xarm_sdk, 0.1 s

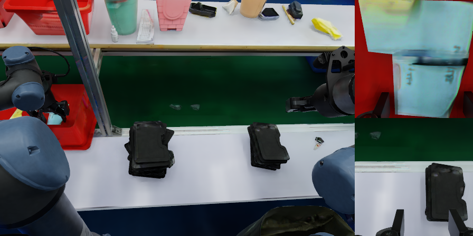R 373 -363 439, 51 0 -86, 2 -100 1, 42. L 552 407 131, -2 0 -100, 9 -100 0, 68. Camera 1 4 904, 59 -8 -81, -5 -100 6
right.set_servo_cartesian([373.4, -362.8, 438.8, 179.1, -30.7, 1.8])
right.set_gripper_position(409)
left.set_servo_cartesian([552.3, 406.7, 131.3, -179.7, 1.3, 5.4])
left.set_gripper_position(662)

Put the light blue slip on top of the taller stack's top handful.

right.set_gripper_position(404)
left.set_servo_cartesian([552.3, 406.7, 128.2, -179.7, 1.4, 5.4])
left.set_gripper_position(659)
